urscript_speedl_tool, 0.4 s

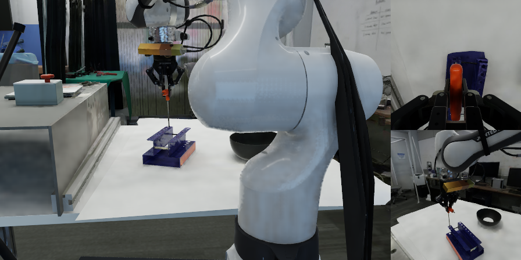R -98 158 1142, 4 100 7, 99 -3 -16, 18. Camera 358, 0 25 97, 100 0 0

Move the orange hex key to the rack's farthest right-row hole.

speedl(in_tool([0.002, 0.035, -0.069, -0.05, 0.00, 0.08]), a=5)
rq_move(254)
